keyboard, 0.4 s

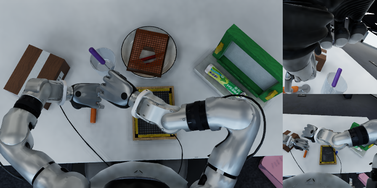R -74 762 208, -17 95 27, 90 26 -36, 35, tips 5 -69 138, 4 -117 137, 13 -74 87, 27 -78 83, 40 -81 75. L -151 909 204, 0 100 0, 100 0 -2, 31, tips -5 73 134, -6 118 133, 5 79 82, 19 82 79, 34 82 75. Camera 947, 0 97 25, 100 0 0

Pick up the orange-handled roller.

R> z4 L> d1 f13 w1 z3
